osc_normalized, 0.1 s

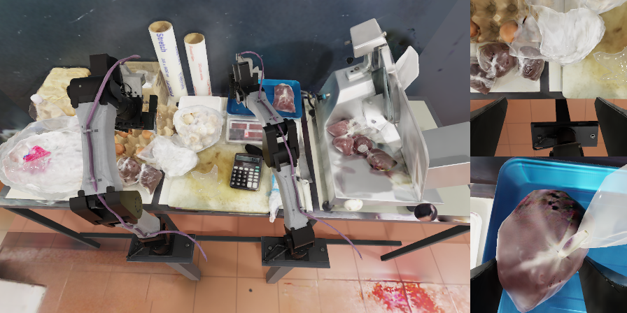R 630 -37 137, 84 6 -53, 7 -100 0, 69. L 276 270 313, 49 -1 -87, -3 -100 0, 87. Camera -188 -46 892, 54 3 -84, 3 -100 -2

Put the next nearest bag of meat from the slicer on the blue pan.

[0.000, 0.000, 0.000, 0.000, 0.000, 0.000, -0.84, 0.000, 0.000, 0.000, 0.000, 0.000, 0.000, -1.00]
